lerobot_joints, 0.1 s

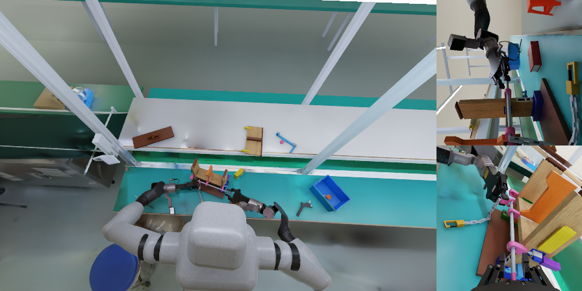R joints -23 43 -18 -112 -5 -20 27, 301 -53 110, 42 87 -25, 83 -26 49, 25. L joints -18 52 55 -73 82 -47 59, 337 133 95, 16 -99 0, 0 0 -100, 12. Camera 12 8 1196, 49 1 -87, 6 -100 2
{"right_j1.pos": -23.1, "right_j2.pos": 43.2, "right_j3.pos": -17.6, "right_j4.pos": -111.9, "right_j5.pos": -4.8, "right_j6.pos": -20.0, "right_j7.pos": 27.0, "right_grip.pos": 35, "left_j1.pos": -18.3, "left_j2.pos": 52.5, "left_j3.pos": 55.0, "left_j4.pos": -72.9, "left_j5.pos": 81.9, "left_j6.pos": -47.0, "left_j7.pos": 59.3, "left_grip.pos": 16}

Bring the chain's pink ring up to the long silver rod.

{"right_j1.pos": -23.1, "right_j2.pos": 43.2, "right_j3.pos": -17.6, "right_j4.pos": -111.9, "right_j5.pos": -4.8, "right_j6.pos": -20.0, "right_j7.pos": 27.0, "right_grip.pos": 37, "left_j1.pos": -17.9, "left_j2.pos": 52.2, "left_j3.pos": 54.9, "left_j4.pos": -73.6, "left_j5.pos": 81.5, "left_j6.pos": -46.5, "left_j7.pos": 58.6, "left_grip.pos": 0}
